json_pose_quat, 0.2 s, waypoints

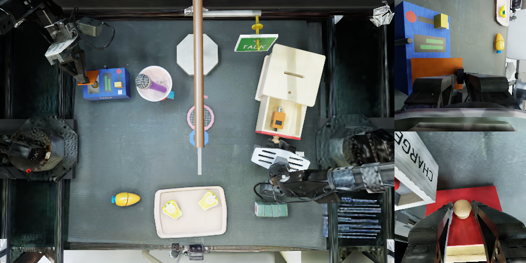R 16 -238 53, 42 -11 -90, 26 97 0, 22. L 201 318 121, -71 -28 -64, -66 -4 75, 8. Camera 19 -3 861, 4 0 -100, 0 -100 0
{"right": {"position": [0.016, -0.238, 0.053], "rotation": [0.222, 0.129, 0.966, -0.030], "gripper": 0.022}, "left": {"position": [0.201, 0.318, 0.121], "rotation": [0.370, 0.692, -0.585, -0.202], "gripper": 0.008}}

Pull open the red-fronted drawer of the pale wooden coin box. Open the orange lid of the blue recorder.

{"right": {"gripper": 0.016}, "left": {"position": [0.205, 0.318, 0.123], "rotation": [0.379, 0.691, -0.581, -0.203], "gripper": 0.001}}
